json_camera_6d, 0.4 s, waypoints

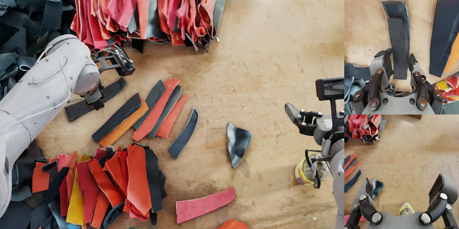R 297 -28 860, -10 -63 77, 99 -11 5, 121. L -194 -39 1064, 2 24 97, 53 82 -21, 31. Camera 1025, 0 -27 -96
{"right": {"position": [0.297, -0.028, 0.860], "rotation": [-0.053, -0.771, -0.634, 0.993, -0.108, 0.047], "gripper": 0.121}, "left": {"position": [-0.194, -0.039, 1.064], "rotation": [0.847, -0.520, 0.111, 0.531, 0.820, -0.215], "gripper": 0.031}}

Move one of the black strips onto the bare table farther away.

{"right": {"position": [0.297, -0.028, 0.860], "rotation": [-0.053, -0.771, -0.634, 0.993, -0.108, 0.047], "gripper": 0.121}, "left": {"position": [-0.196, -0.045, 1.029], "rotation": [0.847, -0.517, 0.122, 0.531, 0.818, -0.221], "gripper": 0.029}}
